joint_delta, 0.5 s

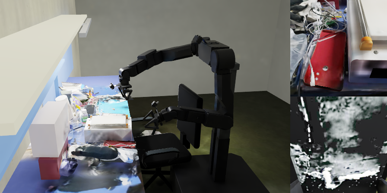R joints -74 16 87 -65 -82 -33 82, 553 -89 186, -2 0 -100, 28 -96 -1, 72. L joints -4 -5 1 105 5 0 -32, 448 229 135, 94 0 -35, -1 -100 -2, 99. Camera 614 1724 848, -10 -93 -34, -99 11 0

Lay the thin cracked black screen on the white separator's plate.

R495409505454509290392493
